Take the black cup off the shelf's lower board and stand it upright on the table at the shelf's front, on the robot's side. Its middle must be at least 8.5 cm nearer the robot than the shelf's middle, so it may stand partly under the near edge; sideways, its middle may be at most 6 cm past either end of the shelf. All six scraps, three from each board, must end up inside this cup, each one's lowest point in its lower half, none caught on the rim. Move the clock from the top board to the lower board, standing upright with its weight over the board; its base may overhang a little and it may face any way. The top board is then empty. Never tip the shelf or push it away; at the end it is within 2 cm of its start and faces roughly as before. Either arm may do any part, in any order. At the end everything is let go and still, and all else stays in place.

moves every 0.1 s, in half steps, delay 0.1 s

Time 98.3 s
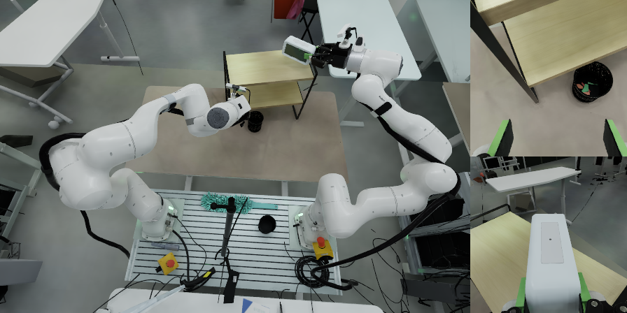C565 R581676454419524553555500583048e676704319 L503721409517575564596500473082e393652307

R573502475508496505490
R559514482506498506490
R537504490
R544506503504502502490e503498478
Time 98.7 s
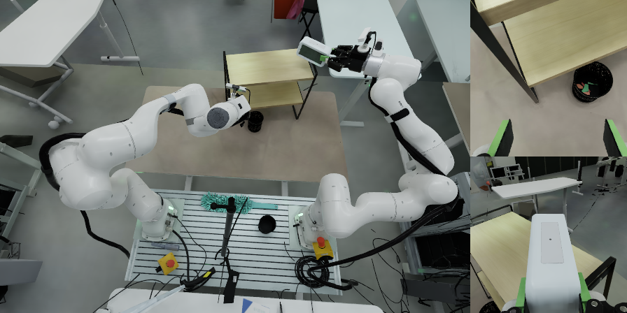C565 R595677450417519553554498584048e680712313 L503721409517575564596500473082e393652307

R551510519504506500490e499488480
R568516526504510500490
R543510513502506500490
R533516520502504498490
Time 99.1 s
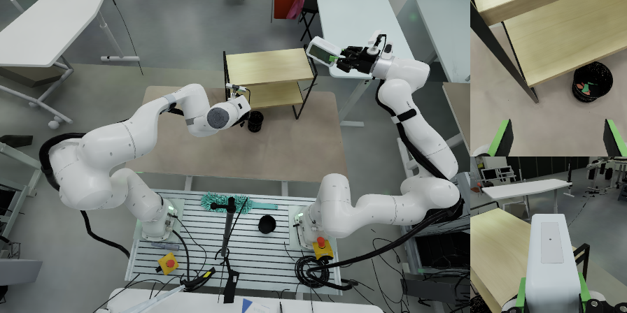C565 R605680453420518557558496582048e681712310 L503721409517575564596500473082e393652307

R542522531502506496490
R559528540502508496490
R536516526e496486502
R521526521500494500490e497494512
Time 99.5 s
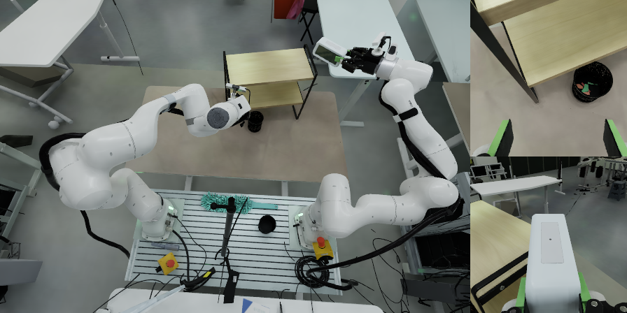C565 R615686459423520561561494579048e681714311 L503721409517575564596500473082e393652307

R521544523498488498490
R532558530498486498490
R521534521500490500490
R509534511500484500490
